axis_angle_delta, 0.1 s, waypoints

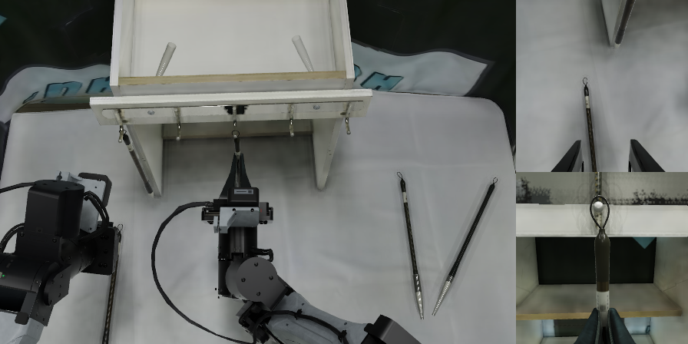R 435 29 260, 97 -1 24, -1 -100 0, 6. L 339 236 222, 50 -8 -86, -13 -99 2, 30. Camera 79 3 1058, 39 0 -92, -1 -100 0

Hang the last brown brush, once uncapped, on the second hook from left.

right position: 0.0 0.0 0.0; gripper: 0.0
left position: -0.7 0.7 -1.9; rotation: -0.56 -0.57 0.60 0.7; gripper: 3.5
